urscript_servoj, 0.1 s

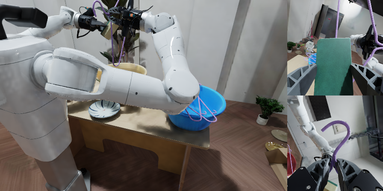R joints -34 -28 59 -103 51 -37 54, 376 -83 582, -3 99 14, 35 -12 93, 14. L joints 11 -43 -33 -86 -93 47 -38, 479 -1 509, 11 -98 -17, -90 -17 41, 58. Camera -286 -516 637, 79 33 -51, 38 -92 0
servoj([-0.5971, -0.4896, 1.0264, -1.7920, 0.8844, -0.6485, 0.9363]) # right
rq_move(209) # right
servoj([0.1864, -0.7589, -0.5701, -1.5080, -1.6217, 0.8180, -0.6596]) # left
rq_move(69) # left

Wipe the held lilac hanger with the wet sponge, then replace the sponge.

rq_move(255) # right
servoj([0.2175, -0.6905, -0.5579, -1.6200, -1.6275, 0.8408, -0.5794]) # left
rq_move(200) # left
